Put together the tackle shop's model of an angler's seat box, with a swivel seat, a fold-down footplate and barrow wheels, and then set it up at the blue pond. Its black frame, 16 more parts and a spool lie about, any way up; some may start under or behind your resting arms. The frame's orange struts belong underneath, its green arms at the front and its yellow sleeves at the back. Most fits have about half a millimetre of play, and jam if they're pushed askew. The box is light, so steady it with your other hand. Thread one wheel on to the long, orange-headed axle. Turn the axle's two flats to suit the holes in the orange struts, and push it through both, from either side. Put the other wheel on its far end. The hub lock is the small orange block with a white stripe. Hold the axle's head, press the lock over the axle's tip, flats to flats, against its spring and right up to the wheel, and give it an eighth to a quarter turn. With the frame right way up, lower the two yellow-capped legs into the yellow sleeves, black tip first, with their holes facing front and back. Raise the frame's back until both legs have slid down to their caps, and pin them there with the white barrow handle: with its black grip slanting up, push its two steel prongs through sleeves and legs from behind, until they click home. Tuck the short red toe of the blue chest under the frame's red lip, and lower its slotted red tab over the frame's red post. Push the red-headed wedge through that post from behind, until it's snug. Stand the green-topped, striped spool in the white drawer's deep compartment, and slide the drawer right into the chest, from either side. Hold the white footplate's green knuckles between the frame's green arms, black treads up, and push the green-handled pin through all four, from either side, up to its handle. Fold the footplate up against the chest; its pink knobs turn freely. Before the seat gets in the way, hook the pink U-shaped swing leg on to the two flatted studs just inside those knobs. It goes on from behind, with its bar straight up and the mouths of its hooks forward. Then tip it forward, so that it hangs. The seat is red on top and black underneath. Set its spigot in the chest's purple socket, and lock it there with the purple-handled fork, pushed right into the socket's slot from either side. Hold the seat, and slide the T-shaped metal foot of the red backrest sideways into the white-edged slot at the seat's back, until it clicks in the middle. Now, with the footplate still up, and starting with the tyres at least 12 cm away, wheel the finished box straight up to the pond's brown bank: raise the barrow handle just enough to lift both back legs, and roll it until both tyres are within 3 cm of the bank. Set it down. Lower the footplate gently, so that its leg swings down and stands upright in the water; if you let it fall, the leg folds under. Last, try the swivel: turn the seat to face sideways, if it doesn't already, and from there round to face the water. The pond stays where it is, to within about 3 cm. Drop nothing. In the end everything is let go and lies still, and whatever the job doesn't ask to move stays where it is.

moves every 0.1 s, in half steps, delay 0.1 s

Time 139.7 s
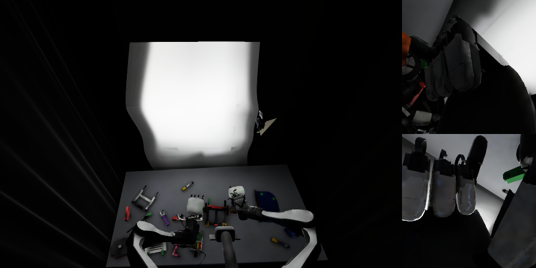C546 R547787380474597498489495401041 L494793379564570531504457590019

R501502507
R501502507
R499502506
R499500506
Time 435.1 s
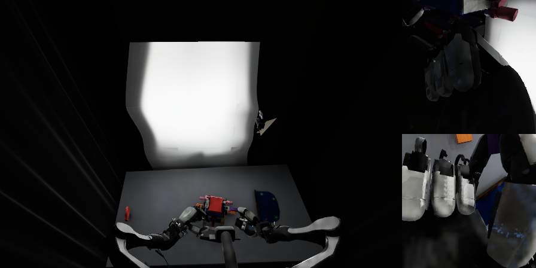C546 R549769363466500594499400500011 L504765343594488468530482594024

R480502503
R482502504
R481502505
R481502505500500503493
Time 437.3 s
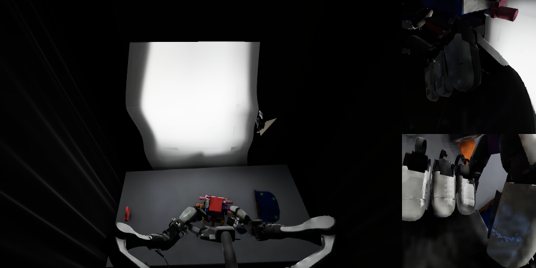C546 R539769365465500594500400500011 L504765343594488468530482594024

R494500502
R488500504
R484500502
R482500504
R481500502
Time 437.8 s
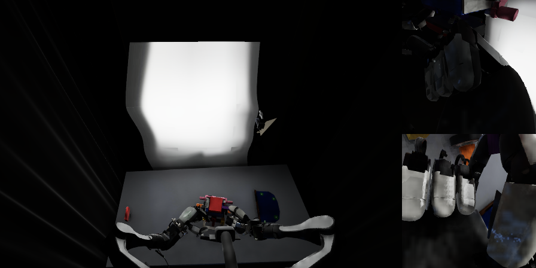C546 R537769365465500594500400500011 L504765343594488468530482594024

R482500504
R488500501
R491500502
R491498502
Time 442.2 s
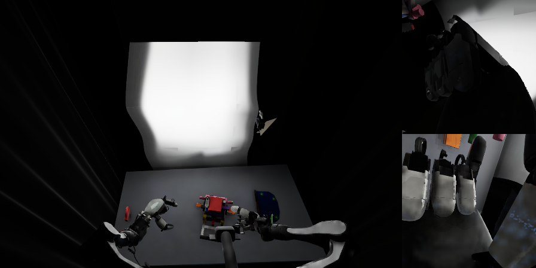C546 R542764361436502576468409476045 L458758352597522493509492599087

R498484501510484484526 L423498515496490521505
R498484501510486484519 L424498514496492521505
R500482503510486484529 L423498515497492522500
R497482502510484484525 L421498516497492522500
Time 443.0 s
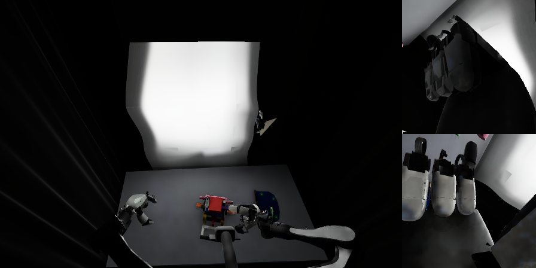C546 R542759361422511562455422456087 L430758358588547502499497600088

R494484505512486486505 L427500514495494522500
R492486503512486483500 L424502514495496522500
R490488503510484484500 L426504513495496522500
R489488506510484484500 L427508514496496521500
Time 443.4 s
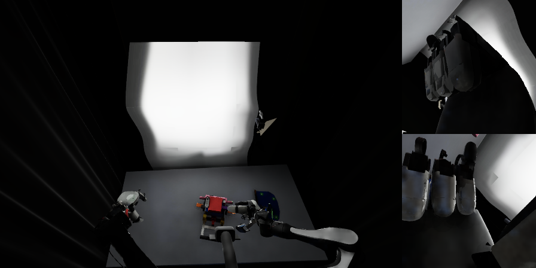C546 R541757362417516554451432445089 L415757361580560503497500600088

R489488509510484484500 L427514511495498519500
R490490510510486484500 L429518510494498518500
R486490508512486486500 L432528511496498514500
R485492507510484484500 L435538511496496508500
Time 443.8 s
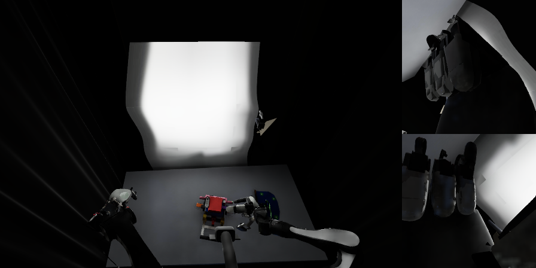C546 R539755363414524545450443435090 L400759365570572502495501600088

R484494505509484485500 L441546509497496505500
R482494506509484485500 L448558505498496501500
R483496508510484484500 L454568503502494496500
R485496510510486484500 L459572499502492493500
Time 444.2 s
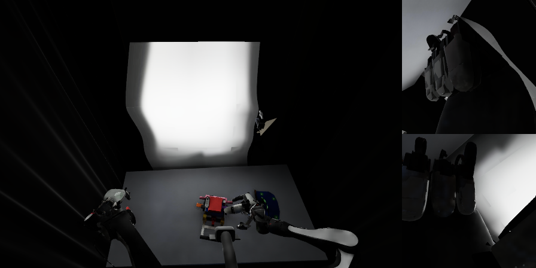C546 R536754363412532536452453426090 L389766368567574504493501600089

R483498508512482483500 L471580495502494493500
R481496508512480480500 L478582497501496494500
R484498505509486485500 L486564496501496494500
R481498508510484484500 L493536495
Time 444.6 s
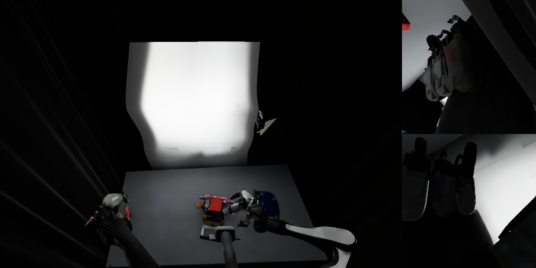C546 R534754365413541529456465417090 L383779368570571508489499599089

R481500508513478477500 L499514496
R477496510514476476500
R475496510515476478500
R475498510515476478500
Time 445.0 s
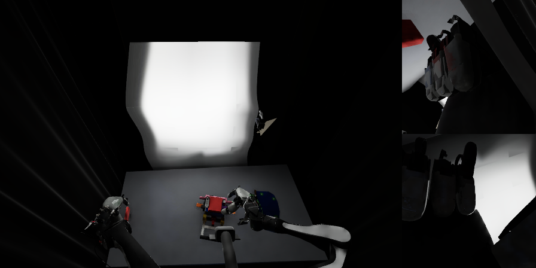C546 R532754366417551521463477410090 L383783367571570508488500599089

R473500508513476477500
R473498508513476477500
R472498510514474476500
R477506506510482484500
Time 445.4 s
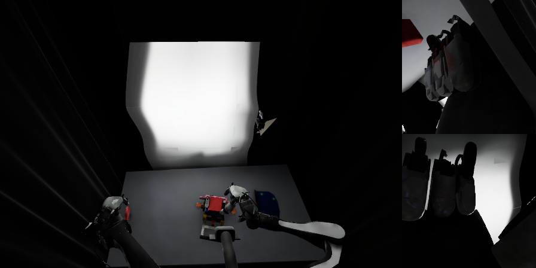C546 R529754368424564514475492404090 L383783367571570508488500599089

R480512503505492493500
R486516501502496496500
R490518500500496497500
R490516500500496497500
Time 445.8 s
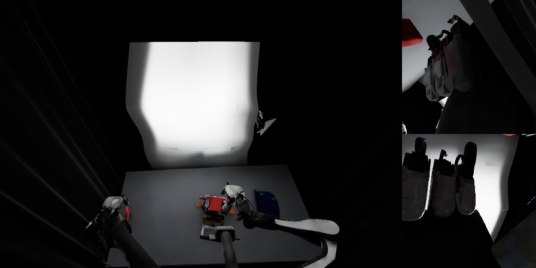C546 R525756369429569511483499401090 L383783367571570508488500599089

R491516502502496496500
R491514502
R494510499
R497506500
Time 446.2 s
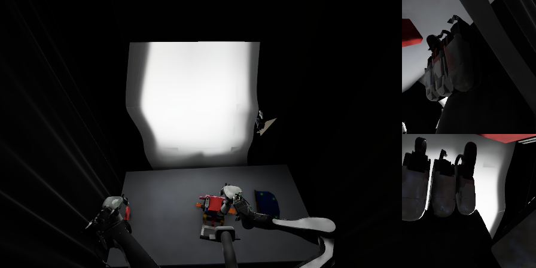C546 R524758369430570511485500401090 L383783367571570508488500599089

hold
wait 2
R497512500 L500514500
R494522499 L499522498
R493526498 L499524498
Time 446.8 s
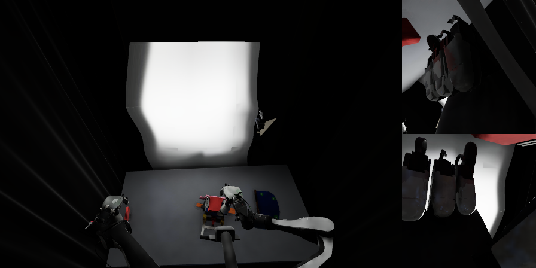C546 R524759369429570511485500401090 L382783368570570509488499599089

R493522498500500497500 L501530492
R494516499 L501526494
R494516499 L499522496
R494516499 L500520497
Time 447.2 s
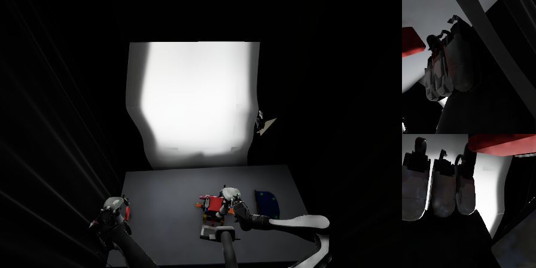C546 R523763369430571511485501401090 L382786368571570509488499599089

R494516499 L502520496
R494512499 L501518494
R497508500 L499512496
R497504500 L499508496
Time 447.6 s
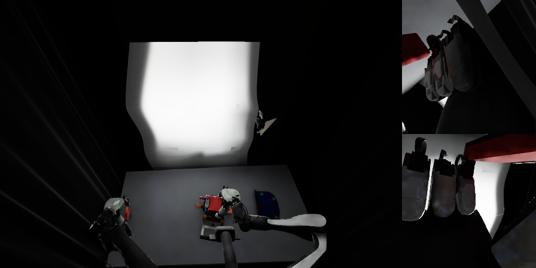C546 R522765369430571511485501401090 L382789368571570509488499599089

L500504497
L500504497
L500504497
L500504497
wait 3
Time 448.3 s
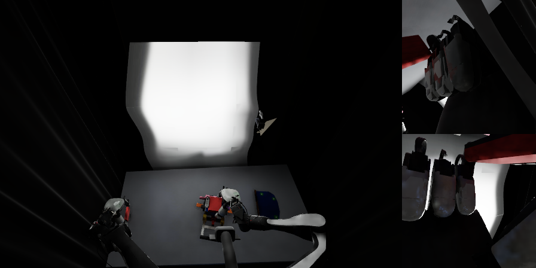C546 R522766369430571511485501401090 L382790368571570509488500599089

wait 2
R500500500500502500496 L505498503498502501495
L509496505498504501495
L509496505
R499500498498500501460 L505496503500502500460
R500498500498500501460 L501498502500500500460
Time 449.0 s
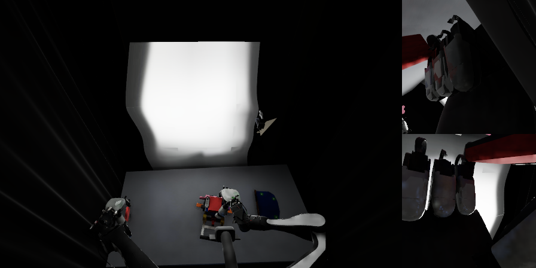C546 R522766369430571512484501401086 L384790368570571507490500599083

R500498500500500500460 L501498502500500500460
R500500500500500500460 L501498502502500499460
R500500500500500500460 L502498499502500499460
L502500499500500500460
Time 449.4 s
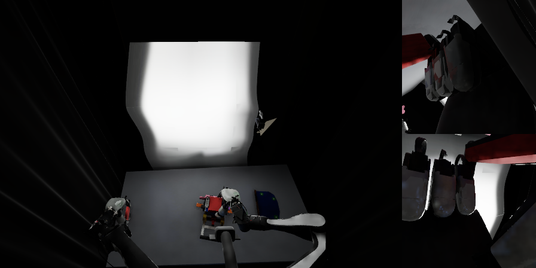C546 R522766369430571512484501401082 L384790368570571507490500600074

hold
hold
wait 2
L510464500502498503490
L522428498505494506490
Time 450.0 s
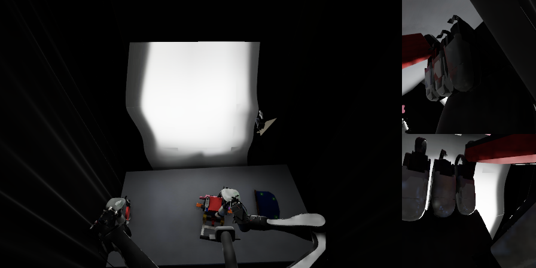C546 R522766369430571512484501401082 L384790368571571507490500600074

L548428500508488501490
L563438506512484499490
L570460501512484493490
L571474493509484493490
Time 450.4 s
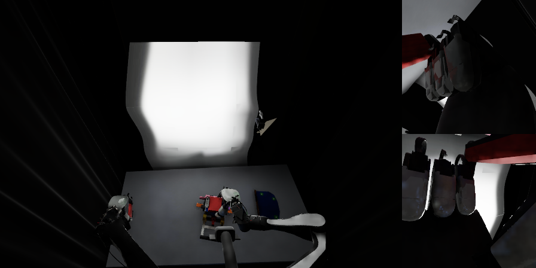C546 R522766369430571512484501401082 L391780368567573514484495599074

L574480490508484494490
L579480491508484491490
L575472495508486491490
L575472495507486489490
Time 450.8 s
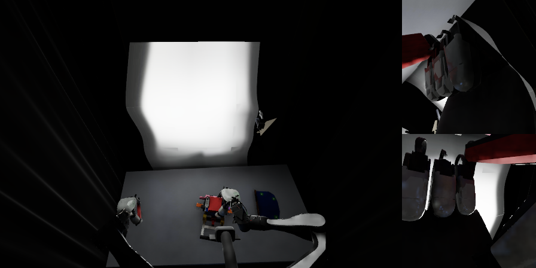C546 R522766369430571512484501401082 L407777365567570525474490596074

L572476494505486491490
L573478493503488490490
L575478492501490489490
L575478492503492490490
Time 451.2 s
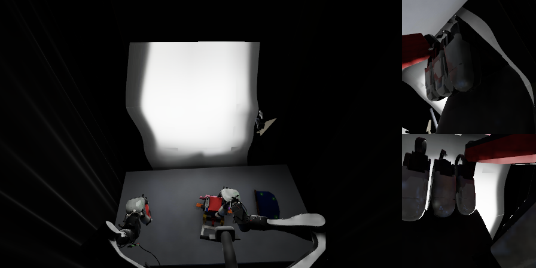C546 R522766369430571512484501401082 L421773364567566532466489594074

L575478492501494492490
L578478492499496488490
L573478493499496488490
L573480493497500490490
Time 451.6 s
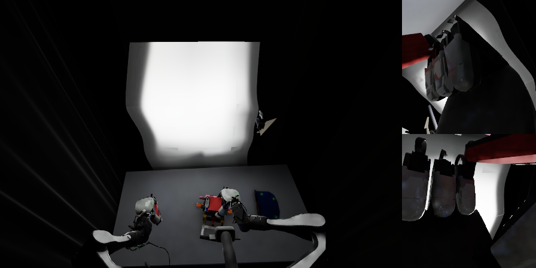C546 R522766369430571512484501401082 L435769362569564534463490593074

L575482492497502490490
L579482491497504490490
L552490495497502492490
L553488496497504492490
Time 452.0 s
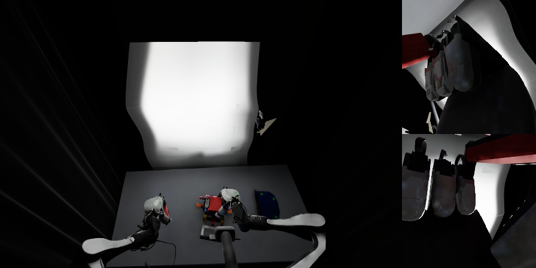C546 R522766369430571512484501401082 L448765361572562532464493593074

L562486492496508495490
L576480493497512492490
L581482490495516494490
L582480491493518495490
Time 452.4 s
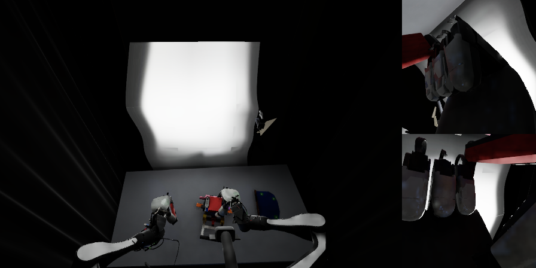C546 R522766369430571512484501401082 L458763360574562526470496595074

L581480492493518495490
L582480491496520495490
L582482491496522498490
L581482490496524498490
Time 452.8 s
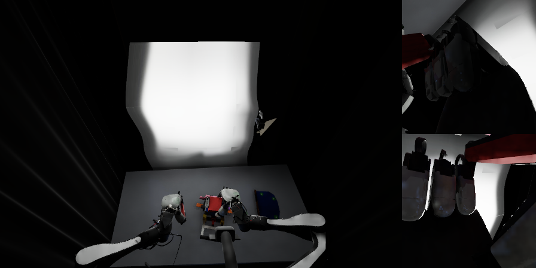C546 R522766369430571512484501401082 L472759359576563514482499598074

L585480491496526498490
L582482491497528502490
L569484494497524500490
L560486496498522501490
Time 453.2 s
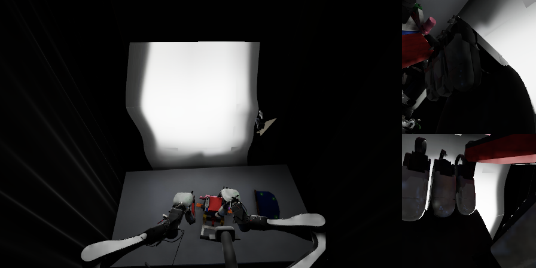C546 R522766369430571512484501401082 L486756357576565499500501600074

L550490499500520503490
L547488501501516502490
L542490498500514500490
L532494498500510500490
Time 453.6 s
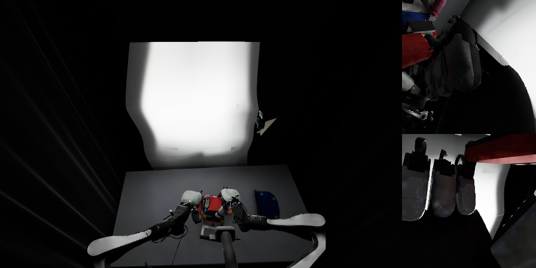C546 R522766369430571512484501401082 L495754356573567490513501599074

L519498508
L511500514
L511500517500502500490
L512502516
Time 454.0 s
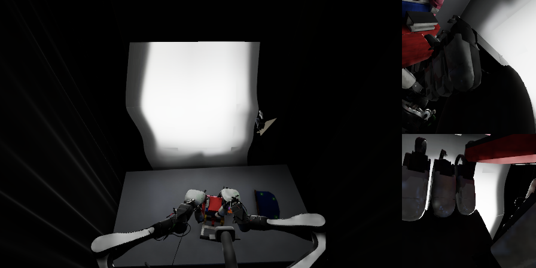C546 R522766369430571512484501401082 L498753357573568487516502599074

L512500516
L513500513500504500490
L509500511
L508498507
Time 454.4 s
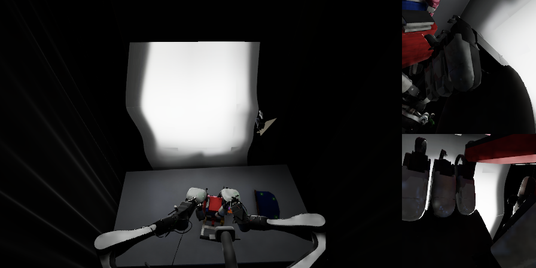C546 R522766369430571512484501401082 L499754360572568486517502599074

L505498503
L504498502
hold
hold
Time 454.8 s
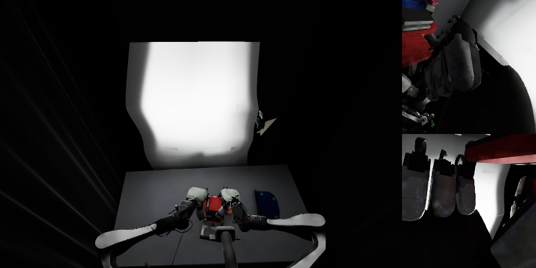C546 R522766369430571512484501401082 L500754360572568486518502598074

L507500505502498499490
L509500508503496500490
L508500507
L505500503
hold
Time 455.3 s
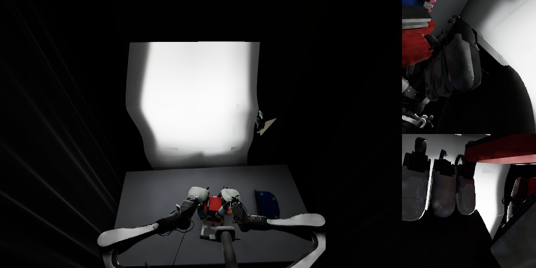C546 R522766369430571512484501401082 L501754361572568488516501599074

hold
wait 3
L501502502498500501490
L502502506
L503500510
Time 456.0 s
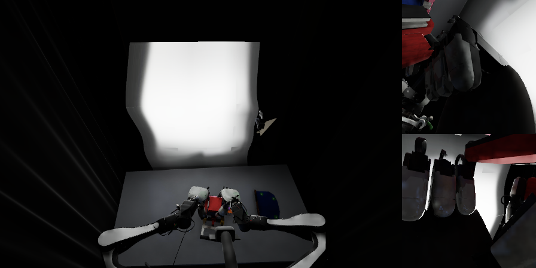C546 R522766369430571512484501401082 L501754362572568488516501599074

L503500510
L503500510
L503500510
L503500510
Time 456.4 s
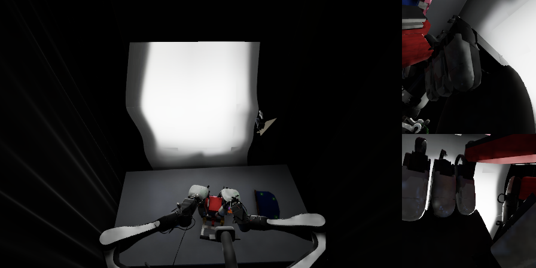C546 R522766369430571512484501401082 L502754364572569488516501599074

L502500506
hold
hold
hold
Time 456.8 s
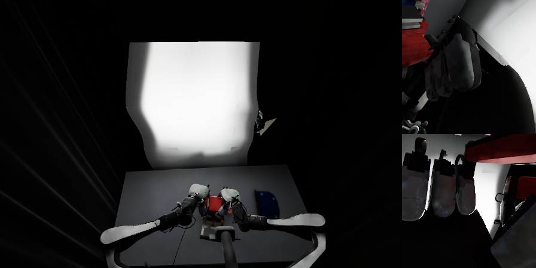C546 R522766369430571512484501401082 L502754365572568488516501599074

L501500504
L502500509
L503500513
L503500513
L503498513
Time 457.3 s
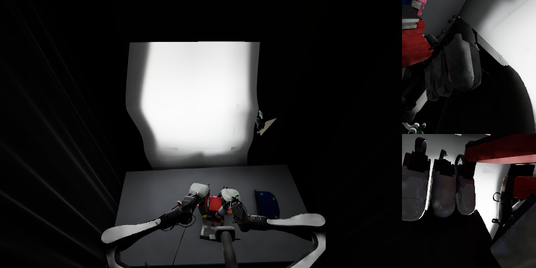C546 R522766369430571512484501401082 L502754367572569488516501599074

L501500512
L503500513
L503500513
L503500513
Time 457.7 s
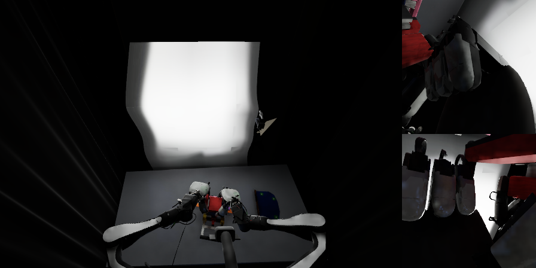C546 R522766369430571512484501401082 L503754369572568487516502599074

L502500516
L501500512
L500500513
L500500516
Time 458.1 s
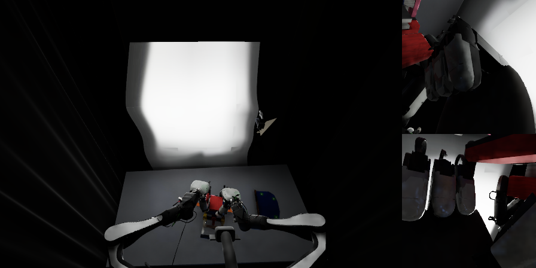C546 R523766370431571513483501402082 L503754370572568486517502599074

L498500514
R496500495 L496500511
R495500494 L493500508
R496500495 L493500508
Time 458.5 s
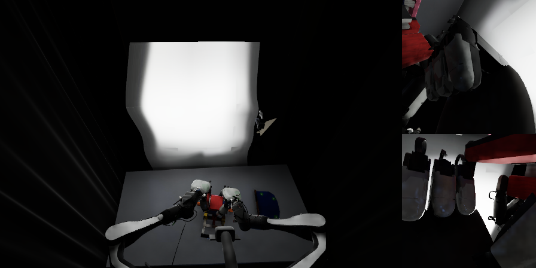C546 R523766371431571514482502402082 L504754371572568486517502598074

R496500495 L493500508
R496500495 L495500507
R495500497 L495500507
R495500497 L495500504
R493500495 L497500502
R495502497
R495500497
R495500497
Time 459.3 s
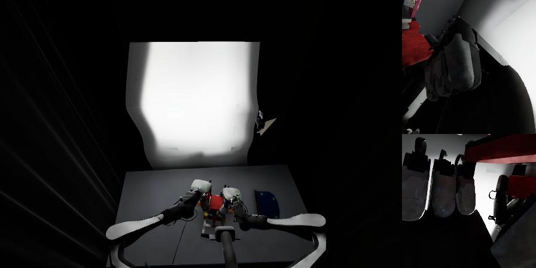C546 R524766371431571514482502402082 L505754371572568486517502599074

R496500498
R504502505 L502500493
R507502505 L504500492
R505500506 L505500493
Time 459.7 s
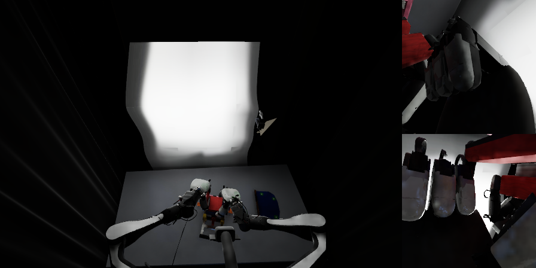C546 R522765370431571512484502401082 L504754373572569488516501599074

R505500506 L503500495
R505500506 L502500496
R505500503
R504500502
hold
R502500503500500500517 L503500498500500500519
R502500503500500500517 L502500499500500500519
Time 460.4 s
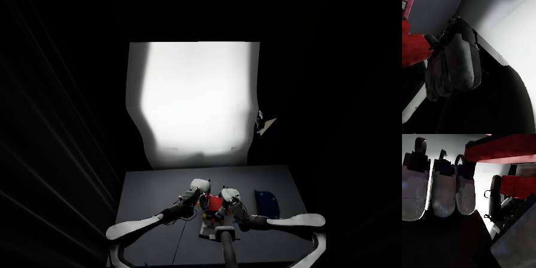C546 R522766370430571512484501401082 L503754373572569488516501599074

R501500502500500500514 L502500499500500500515
R500500500500500500509 L502500499500500500509
R503500500500502500506 L500502500500500500507
R504500502500502500505 L500502500500500500506
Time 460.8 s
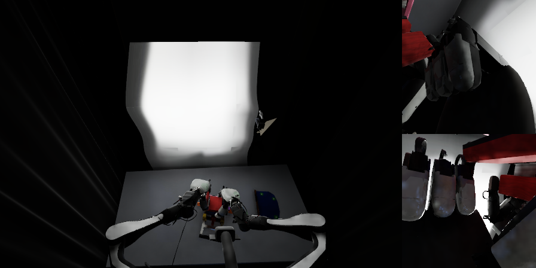C546 R522766369430571511485501401089 L504754372572569487516501599081

R504500502 L500500500500500500505
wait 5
R509470498 L484502500
R518442494 L469502499
R522420495 L456502499
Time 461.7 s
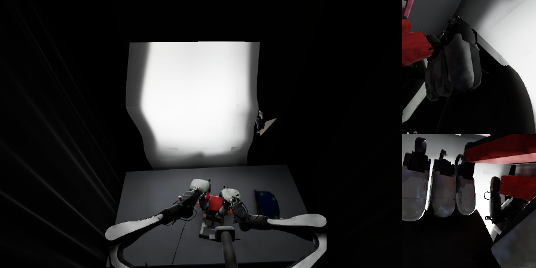C546 R523766369431571511484499401090 L503753372572568487517501599083

R509450483494506515500 L445502498
R495486468484512525500 L442500497
R487510454478512527488 L460500498
R476514447478510527488 L482500499
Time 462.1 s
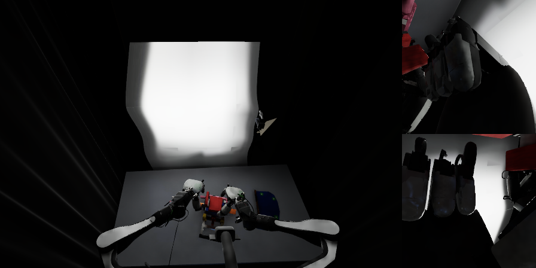C546 R524756365424564511479491403089 L493754372572569488516501599083

R471512444477508526476 L496500498
R467510442477508526481 L503500498
R458512431471506528473
R450516417468502528481
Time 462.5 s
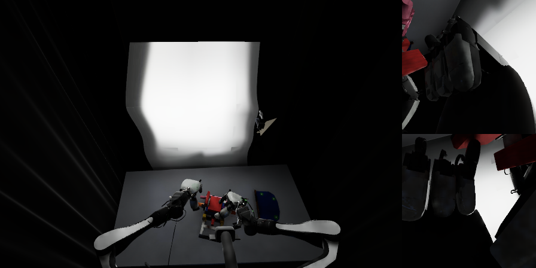C546 R521756360414549514471476407066 L491754372572568488515501599083

R440518405465500530472
R434520397462496530480
R433520392462494530489
R434520391461496528500
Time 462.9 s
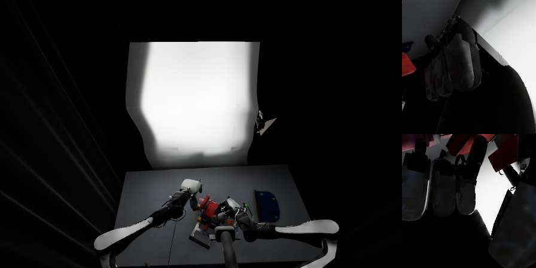C546 R514756351407532516471458414036 L491754372572569488515501599083

R439520390460496527500
R439520388459496525500
R441522383459494525500
R439524378456492525500
